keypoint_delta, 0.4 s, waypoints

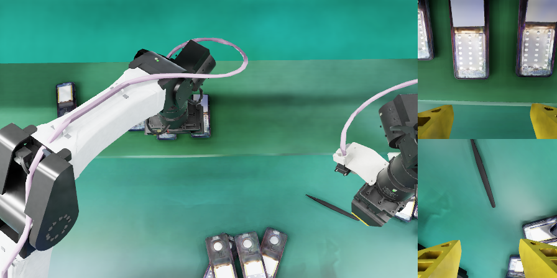R 300 642 197, 1 100 -1, 69 0 72, 50. L -72 682 374, -4 98 21, 100 3 5, 64. Camera 763, 0 89 45, 100 0 0

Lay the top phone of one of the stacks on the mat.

R500500500497500497503500503 L537481385505495517500502491
